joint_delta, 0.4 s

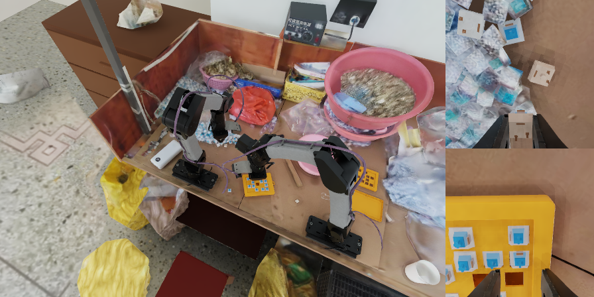R joints 75 115 79 -52 0 -45, 95 62 42, 1 4 -100, 86 50 3, 25. L joints -3 83 42 -51 5 52, 205 274 47, -3 -9 -100, -81 -57 8, 14. Camera -353 0 928, 49 23 -84, 43 -90 0

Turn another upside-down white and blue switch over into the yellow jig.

R443304348629397527501 L527514587336682454493
